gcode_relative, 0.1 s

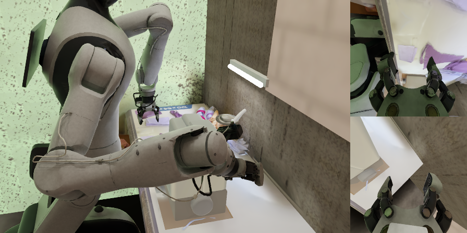R 373 -440 232, 70 31 -65, 65 -66 38, 85. L 233 306 81, -1 -5 -100, 100 4 -1, 81. Camera 2 -1020 713, 25 88 -41, 96 -27 0

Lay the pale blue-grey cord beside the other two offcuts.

T1 G91 G1 X0.6 Y0.9 Z-14.3 A-4.8 B1.6 C5.4 S67.2
T2 G91 G1 X11.3 Y14.8 Z12.7 A-0.6 B-0.4 C4.6 S81.9
